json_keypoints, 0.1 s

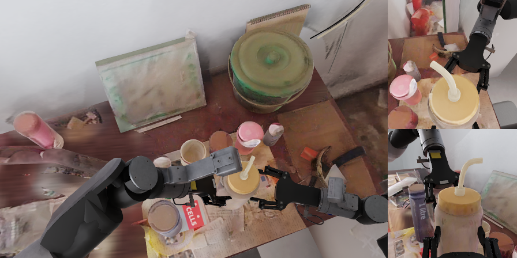R 262 -157 214, 56 83 -8, 83 -56 0, 60. L 294 -75 224, -10 -66 -74, -99 15 0, 60. Camera 179 38 933, 35 -13 -93, -35 -94 0
{"right": {"points": [195.4, -256.4, 223.3, 228.8, -134.7, 213.7, 295.5, -179.5, 213.5]}, "left": {"points": [306.1, 4.3, 313.2, 254.7, -69.1, 223.9, 333.6, -81.4, 224.3]}}

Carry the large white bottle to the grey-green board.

{"right": {"points": [196.1, -254.3, 227.6, 230.0, -133.3, 219.1, 294.1, -175.6, 219.3]}, "left": {"points": [302.7, 2.7, 316.5, 251.8, -70.8, 227.8, 327.0, -83.8, 228.2]}}
